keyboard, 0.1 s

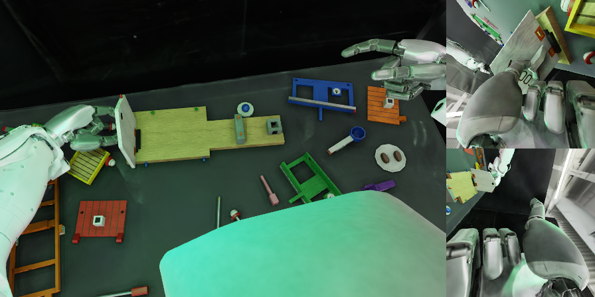R 246 486 370, -96 13 -24, 13 -56 -82, 95, tips -61 -42 198, -63 -158 198, -25 -78 97, -5 -81 91, 14 -86 82. L -240 704 369, 71 70 11, -15 -1 99, 13, tips -43 83 192, -44 106 193, -27 76 99, -5 78 94, 13 84 84. Camera 799, 0 91 42, 100 0 0

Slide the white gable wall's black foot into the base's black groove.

L> r1 w1 x13
